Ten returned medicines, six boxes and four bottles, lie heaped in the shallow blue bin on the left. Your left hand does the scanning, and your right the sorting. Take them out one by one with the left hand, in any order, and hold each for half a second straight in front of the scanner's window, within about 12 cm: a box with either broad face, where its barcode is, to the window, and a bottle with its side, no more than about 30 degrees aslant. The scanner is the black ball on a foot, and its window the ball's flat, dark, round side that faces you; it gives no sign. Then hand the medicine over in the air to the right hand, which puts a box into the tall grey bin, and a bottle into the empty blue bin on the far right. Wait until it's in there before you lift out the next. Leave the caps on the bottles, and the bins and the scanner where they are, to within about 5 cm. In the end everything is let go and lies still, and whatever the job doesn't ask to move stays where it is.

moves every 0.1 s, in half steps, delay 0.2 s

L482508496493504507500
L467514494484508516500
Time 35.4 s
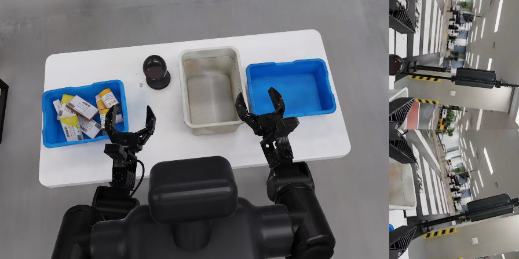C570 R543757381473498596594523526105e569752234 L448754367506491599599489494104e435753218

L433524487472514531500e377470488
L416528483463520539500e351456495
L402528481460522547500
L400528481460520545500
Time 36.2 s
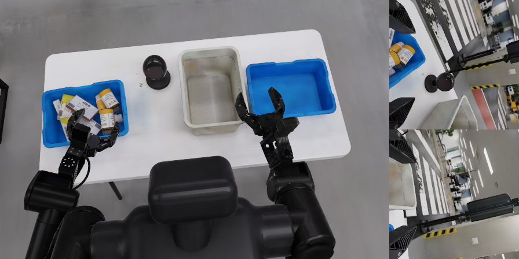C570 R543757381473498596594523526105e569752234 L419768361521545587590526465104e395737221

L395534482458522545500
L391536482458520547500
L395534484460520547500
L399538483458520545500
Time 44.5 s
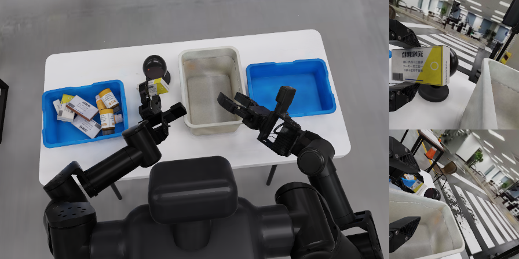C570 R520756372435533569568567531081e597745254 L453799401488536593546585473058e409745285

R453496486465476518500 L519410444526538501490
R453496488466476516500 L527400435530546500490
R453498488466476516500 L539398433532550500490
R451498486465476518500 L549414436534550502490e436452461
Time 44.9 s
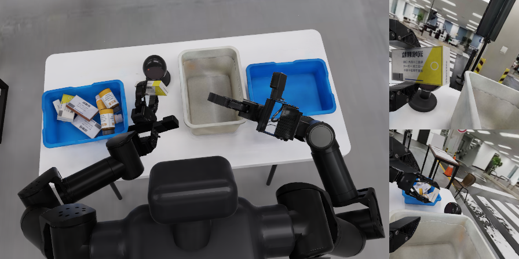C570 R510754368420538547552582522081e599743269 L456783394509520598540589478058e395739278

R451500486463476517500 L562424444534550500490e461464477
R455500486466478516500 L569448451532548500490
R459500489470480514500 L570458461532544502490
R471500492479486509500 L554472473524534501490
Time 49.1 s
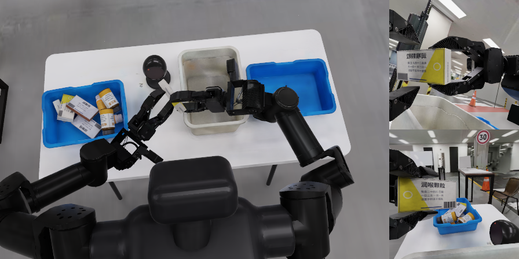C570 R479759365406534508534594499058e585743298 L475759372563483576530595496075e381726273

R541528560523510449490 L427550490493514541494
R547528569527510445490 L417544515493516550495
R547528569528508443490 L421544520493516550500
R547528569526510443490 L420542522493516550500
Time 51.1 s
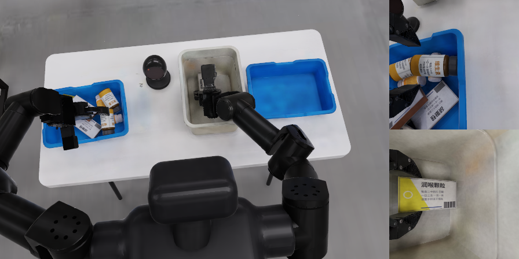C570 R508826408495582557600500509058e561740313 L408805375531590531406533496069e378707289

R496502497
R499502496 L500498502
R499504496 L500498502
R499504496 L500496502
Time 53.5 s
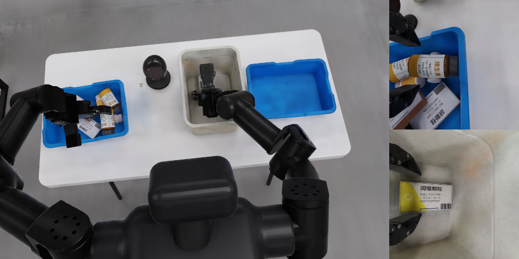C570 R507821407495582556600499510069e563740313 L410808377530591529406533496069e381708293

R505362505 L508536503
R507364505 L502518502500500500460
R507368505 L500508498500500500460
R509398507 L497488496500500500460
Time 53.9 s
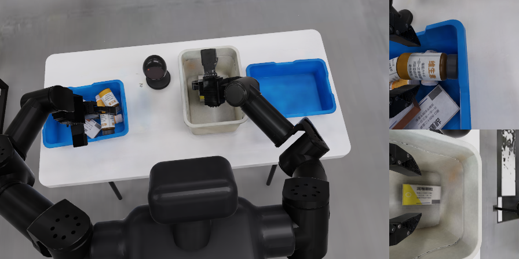C570 R508797405495583556600499510069e569737314 L412815379530591528406533496065e385712297

R507426509 L495472493498500500460
R506466503 L493438493498500498460
R503486504 L493412493500500498460
R504498501 L492418497
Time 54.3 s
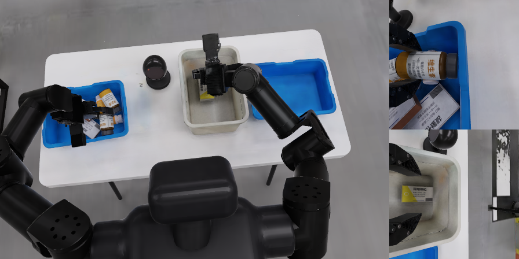C570 R508779406495582557600500510069e571734317 L411812378530591527406533496049e384710296

R504500501 L496436497
R504500503 L500468498
R506500503 L500486500
R504500501
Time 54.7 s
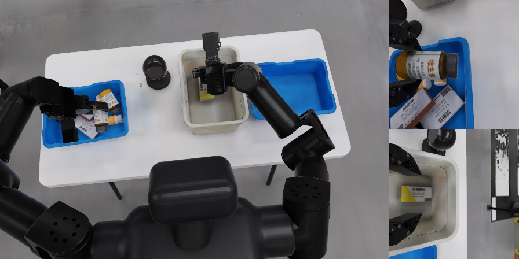C570 R508778406495582557600500510069e571734317 L410798377531591528406533496049e380705292

R504500501
R504500503
R504500503
R504500501
R504500501
R504500503
R504500503
R504500501
R504498501
R504498501
R504500501
R504500503
R504500503 L521494511512502502490
R504500501 L544486522526502501490
L586472538544506502490
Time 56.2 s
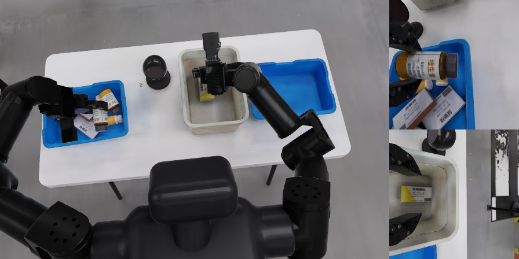C570 R508778406495582557600500510069e571734317 L410797378530591529406533497049e379704291

L615464547558508504490
R504500503 L637464546564512502490
R504500503 L638472542564512502490
R504500501 L634492542562510504490
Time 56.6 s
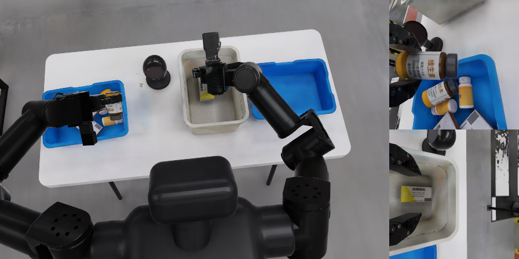C570 R508778406495582557600500510069e571734317 L426791388529576558405528510049e376708283

L636506542560510502490
L603518528546508500490
L566520521532504502490e554570507
L524514513514500502490
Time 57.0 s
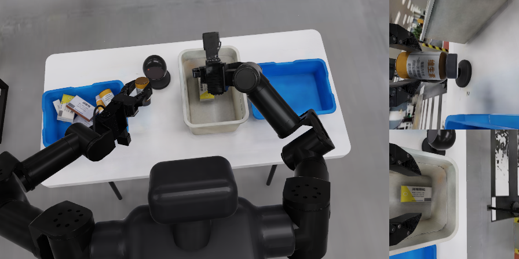C570 R509778406495582557600500510069e571734317 L452787398532544584405516528049e382721283

L507504505
R497496496501498504500 L496496503
R491492489503496508500
R483484478506490513500
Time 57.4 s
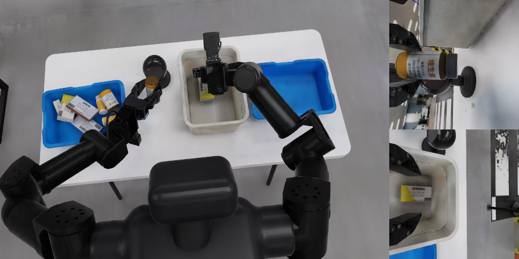C570 R509778406494582557600500510069e572734316 L458789400532536588405513530049e388729284

R476476471510486517500
R471468462513482524500
R468464455514480528500e558508455
R468464451514478528500e559506453 L502482498497500496490
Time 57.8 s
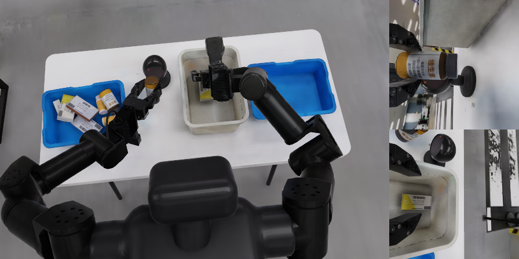C570 R505774401481577561598510518069e578736312 L457789400532536588405513530049e387729284

R466464451515476526500 L505466493493502493490
R464462449514478528500 L508428489486502486490
R466462449514478528500 L510402485479502479490
R466464449514478528500 L526380485473504472490
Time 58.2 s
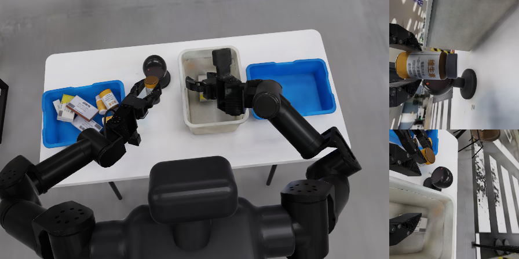C570 R497766392456564563589527536069e589737302 L458786398534539585406519529049e385726284

R468464451514478528500 L539380483470504470490
R472470456511482524500 L560396488470504470490
R477476463510486519500 L574416492470504470490
R481480473508488515500 L567444495477504477490
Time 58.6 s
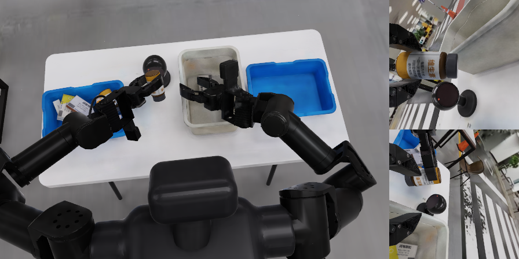C570 R490758382435546560576539553069e596738293 L464766394544550575413544523049e379716284

R488488480505492511500 L544460502486502484490
R495492493501496504500 L518484500493500493490
L506492503
hold
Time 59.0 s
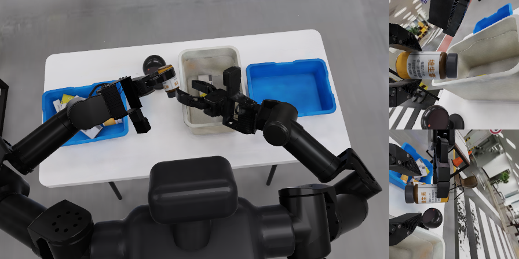C570 R487755377426537557568543560069e599738288 L475756392554553566421560516049e381714290

hold
hold
hold
hold
hold
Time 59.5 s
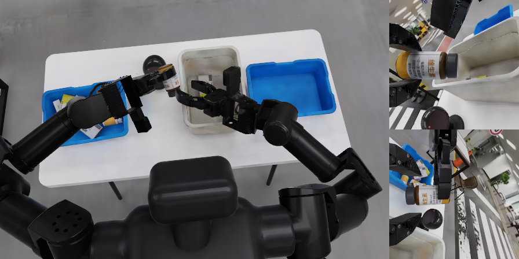C570 R486754377426537556567543560069e599738289 L475755392554553566421560516049e382714290

hold
R487508510502500500500
R475516523504498501500
R449524534
R437530546504498503500
R443524537
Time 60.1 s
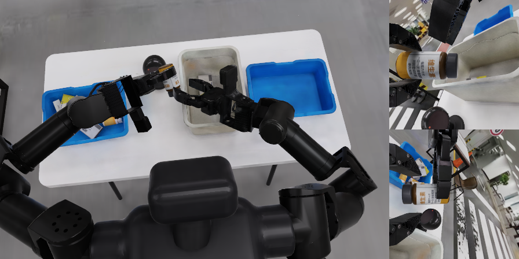C570 R483757380426536557567542561069e595740291 L475755392554553566421560516049e382714290

R460518525
R480506512500500500460
R490500503500500500460
R496500499500500500460
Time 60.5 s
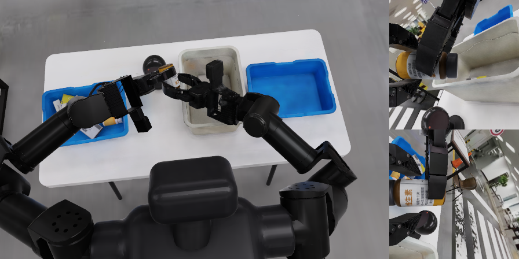C570 R474761387425535556566541562065e586743296 L475755392554553566421560516049e382714290

R500502502500500500460
R500502502500500500460
R500502502500500500460
hold
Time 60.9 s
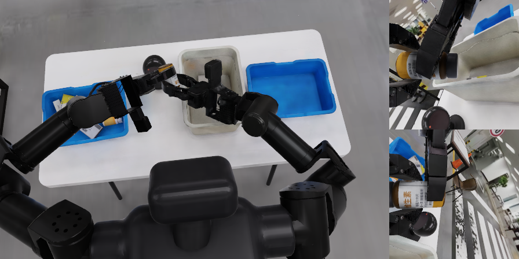C570 R474761387425535556566542563050e586743297 L475755393553553566421560516049e382714290

hold
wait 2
L502500498500502500518
L502500498500502500518
L502500498500500500516
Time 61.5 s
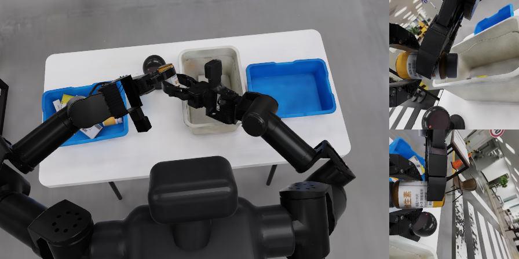C570 R474761387425535556566542563050e586743297 L475755393553553566421560516049e382714290

R497496496 L496502501500498500507
R497494496 L496502501
R496496497 L494504503
L494504503
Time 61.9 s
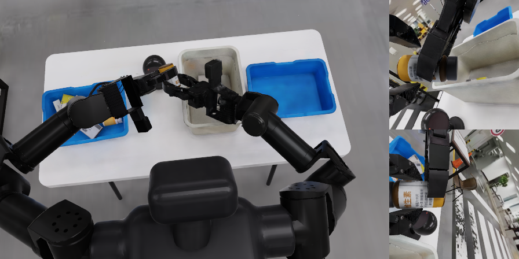C570 R474761387425535556566541563050e586743297 L476755392554552565422560517066e382714290

L494504503
L485498494
L478490485
R522502503499504496490 L461480471
R543504508495506493490 L451472459498498502500
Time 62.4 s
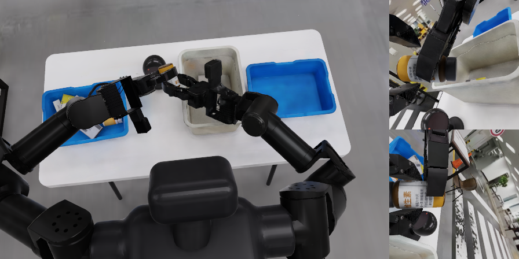C570 R474761387425535556566542563050e586743297 L475754391555552565422560517066e380713289

R586510521492512485490 L433504475491490507500
R615512529490516481490 L424542494484484512500
R631510533493518479490 L422568510480482514500
R633510534491518479490 L421578518480482516500
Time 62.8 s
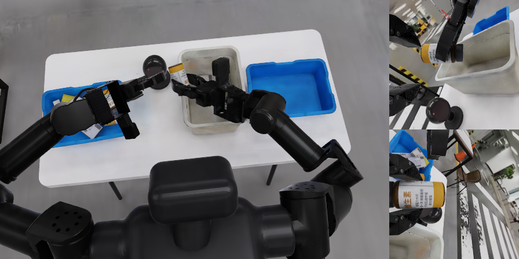C570 R485763389431543558572540556050e591740296 L465752385551556565420559511066e375709282

R633514532489518478490 L422578522482482516500
R636510536491520477490e535470496 L424576522482480514500
R638510536491520477490e529472498 L423576520480480514500
R635510534489520478490 L423576520480482514500
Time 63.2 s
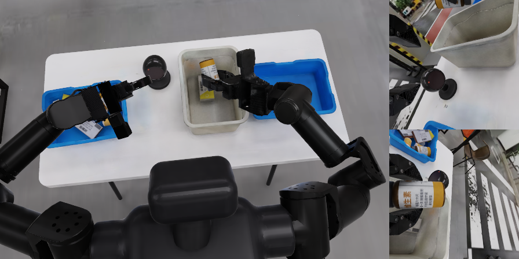C570 R508766394444556561583533545050e600733295 L453765387539568562415552496066e375709282

R639516534489520478490 L422574522482482516500
R637514534491518479490 L423574520480480516500
R633532532489520476490 L425576518480480514500e527524526
R627542533489520478490 L421576520482480514500e529524528
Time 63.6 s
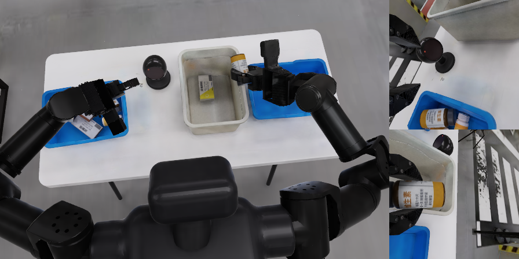C570 R538770401465569563593521530050e605727296 L437781392523580556412541477066e379711287

R609570526488516480490 L419578518480480514500
R598590523488516480490 L419576518480480516500
R569612513486514484490 L427566519482482514500
R549622508483510488490 L431562515484484514500
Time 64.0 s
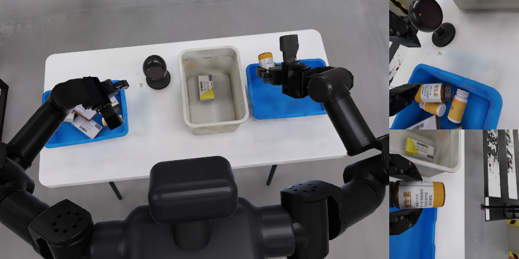C570 R560778407482577561598509518050e607723298 L424795395511587547412531463066e384715292

R520630499477506491490 L444546511489488511500
R499630494471504492490 L459532507491492507500
R487616492476502497490 L473516503495494505500
R494598497486502498490 L486506500
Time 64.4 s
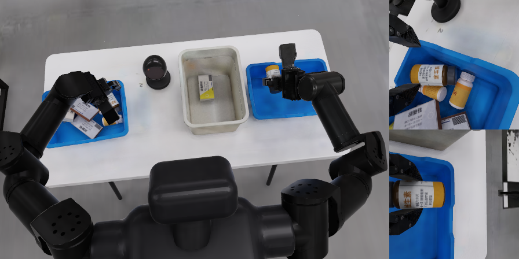C570 R570806409495587550600500510050e598727304 L413807398499593538415519451066e391717300

R504570497494502499490 L490502499
R501548496 L492502499
R504520501500500500514 L492504499
R502506500500500500513 L492504499
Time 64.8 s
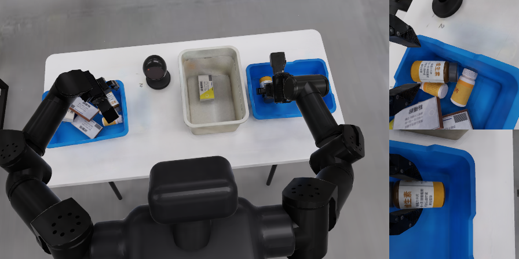C570 R569824408496591542600500509050e588730311 L411808399498593537415518450066e393717301

R502498502500500500511 L492502499
R502500500500500500505 L492502497
L492502497
L494502499
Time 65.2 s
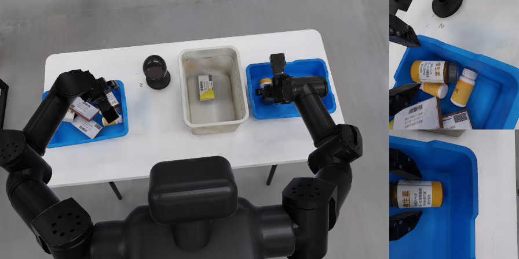C570 R569825408496591542600500509060e588730311 L411808399497593537416518449066e393717301

L492502499
L492502499
L494502499
L494502499
L494502499
L496502499
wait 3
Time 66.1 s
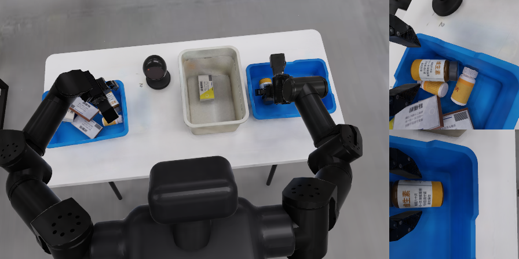C570 R569825408496591542600500509061e588730311 L410808398497593536416517449066e394717302

R502484500 L497516506496504497500
R502466500 L496532514491506495500
R505432505504500499500 L494542517492502497500
R507410505508500499500 L489544521
R513400510518500502500 L492542511
R519402513526500503500 L495530507
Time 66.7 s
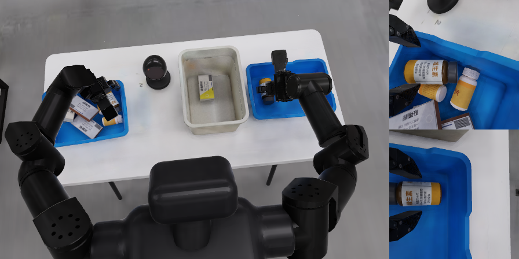C570 R569816408496590543600500509061e592729309 L410815401500594533415517451066e402717309

R519428507520500501500 L497514504500500498460
R512450504514500502500 L502504500500500498460
R502476502508500501500 L501482496500500500460
R504492501 L501462494500500500460
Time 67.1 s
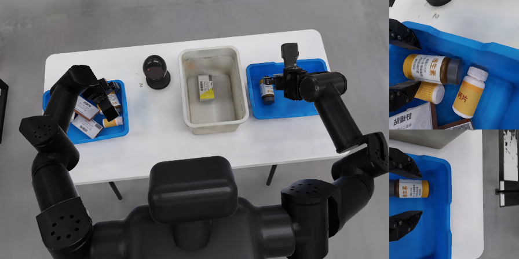C570 R572799410495583555600500509061e601727302 L410820403500594533415517451052e409717312

L503420494500500498460
L509390491500502498460
L509396495
L510420497503504496463
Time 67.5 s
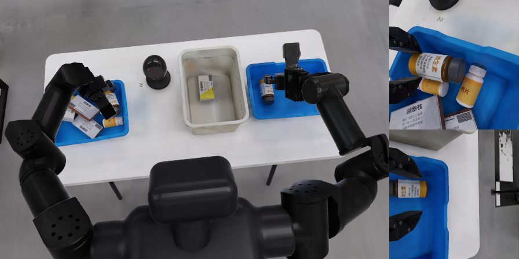C570 R573798410495582557600500509061e603726300 L408810401498595531415515449040e400715308

L508460497502502498483
L504484501
L500500500
L500500500
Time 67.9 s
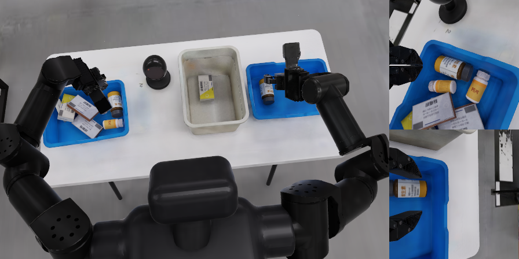C570 R573797410495582557600500509061e603726300 L410797400499594533415517451000e393712304

hold
L504498501
L504498501
L503502492498492498540
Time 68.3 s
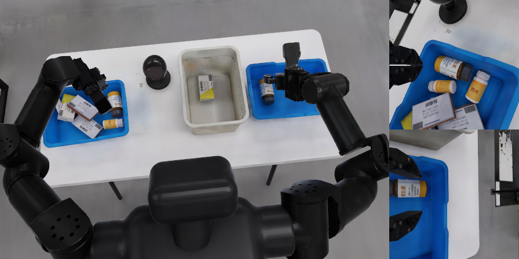C570 R573797410495582557600500509061e603726300 L409797400499594533415517450000e393712304

L502508486495482493540
L498522469489468489540
L494530457484456486528
L495536449482450482516
L496536451482448482508
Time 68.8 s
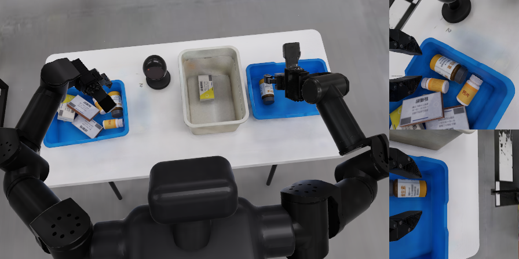C570 R573797410495582557600500509061e603726300 L410799396499596528426518435042e392715302

L495536449482446482500
L499536449482446482500
L495536447482446484500
L499536449482448482500
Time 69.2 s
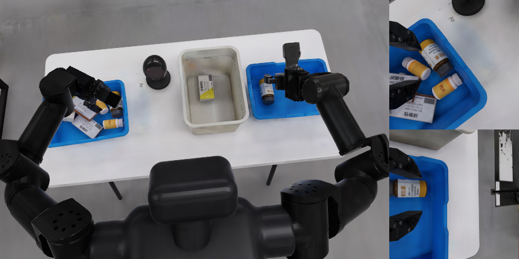C570 R573797410495582557600500509061e603726300 L409806387504599516459516410054e390721296

L498534451482450482500
L494532453484450484500
L497524463487462488500
L497518473491474491500
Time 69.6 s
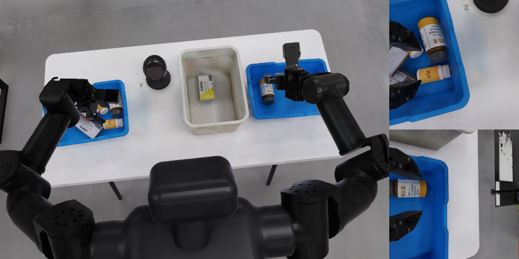C570 R573797410495582557600500509061e603726300 L408813377513599506497507400054e390725291

L500508488497488496500
L501504496
L498500500
hold
